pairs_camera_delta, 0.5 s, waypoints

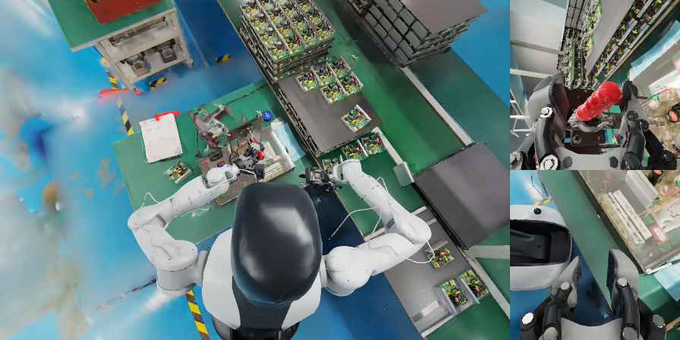R 228 50 1115, -81 17 56, 2 -95 31, 31. L 28 -88 1031, 76 -54 36, 12 66 75, 60. Camera 1299, 1 -31 -95

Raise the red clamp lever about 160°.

R: position x=+0 y=+0 z=+0 rotation rx=+0.0 ry=-0.1 rz=+0.0 grip=+1 | L: position x=+0 y=-23 z=-53 rotation rx=-16.3 ry=+9.6 rz=-7.4
